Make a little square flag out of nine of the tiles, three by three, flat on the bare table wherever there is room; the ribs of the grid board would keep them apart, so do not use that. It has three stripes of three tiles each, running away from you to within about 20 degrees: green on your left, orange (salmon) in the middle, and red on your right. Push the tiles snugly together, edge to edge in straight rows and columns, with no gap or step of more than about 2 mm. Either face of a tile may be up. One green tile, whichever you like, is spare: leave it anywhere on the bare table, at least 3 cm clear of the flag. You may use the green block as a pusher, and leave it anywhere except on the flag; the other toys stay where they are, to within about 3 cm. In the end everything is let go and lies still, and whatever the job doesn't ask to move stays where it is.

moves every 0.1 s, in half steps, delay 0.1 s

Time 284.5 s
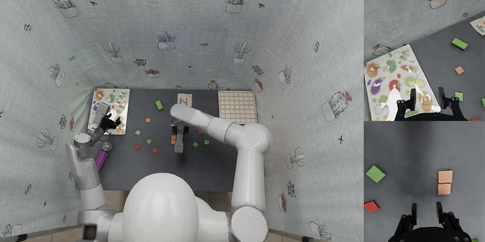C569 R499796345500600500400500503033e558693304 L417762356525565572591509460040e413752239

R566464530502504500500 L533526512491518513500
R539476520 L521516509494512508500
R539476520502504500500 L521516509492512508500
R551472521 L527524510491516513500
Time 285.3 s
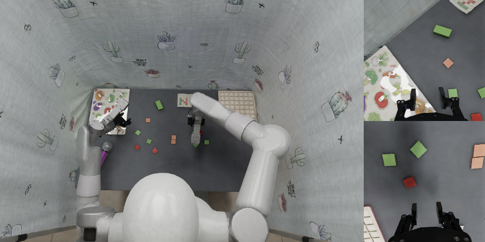C569 R520785353500600499400500507033e571686301 L429772360529578556577515439040e402746250

R564472528502504500500 L527528512491520515500
R568472528502506500500 L529530512489520515500
R564476528502506500500 L527528510489518513500
R564478526 L525526513491518513500e483468547
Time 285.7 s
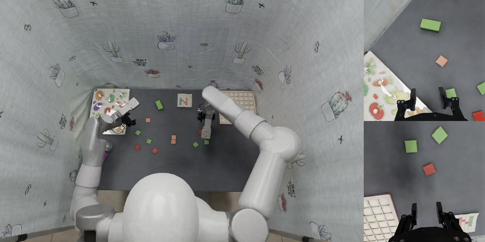C569 R532780358500600500400500509033e576684299 L435778362528585545567517427040e399742258

R566476528500504498500 L527530510489520515500e483464551
R560478525500506498500 L517526511491518515500
R558480525502506500500 L521524511491520515500
R564482526 L527530510487522515500
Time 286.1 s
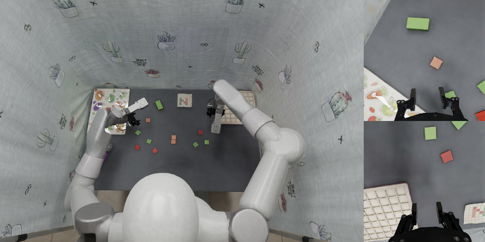C569 R544776363500600500401500511033e579682298 L439784364525590535554517418040e397736268

R557484523502504500500 L525522511489518513500e503466550
R553486523500506500500 L523522511491518513500e503460552
R553488523 L515526511489520517500
R543492520502504500500 L515520509491516513500
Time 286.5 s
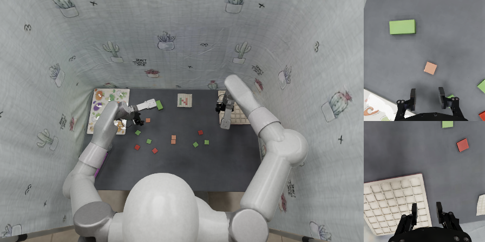C569 R556774367500600500401500514033e580682297 L444790365520595524540514410040e399730278

R516498507 L521520509491518513500
R506498502 L518524507489520515500e527462551
L518518507491516513500e521462545
L505512512493516512500
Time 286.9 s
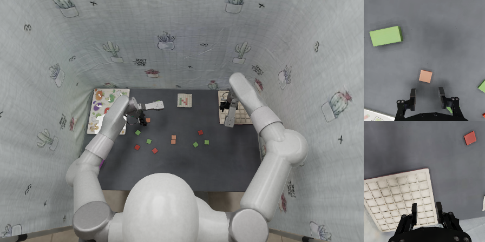C569 R559773369500600500401500515033e581682297 L448795366514598514527510404040e405725287

L508512508493516510500
L510510505493512510500
Re494488502 L508510504492510508500
Re494488502 L506506504496508504500e511474521
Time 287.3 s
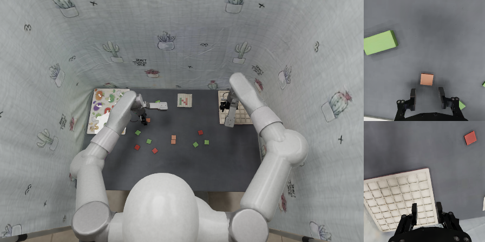C569 R559773368500600500401500515033e581682297 L450797368508599507517506402040e410720293

R500496502 L504506502496510506500e513468523
L494506504495514514500
L504508504491516513500
L508506504492512508500
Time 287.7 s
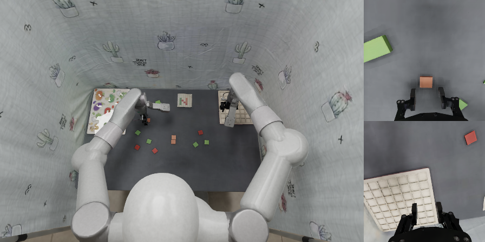C569 R560773369500600500401500515033e580681297 L451799368503600502508502400040e415716297

L502502504496504504500
hold
hold
hold
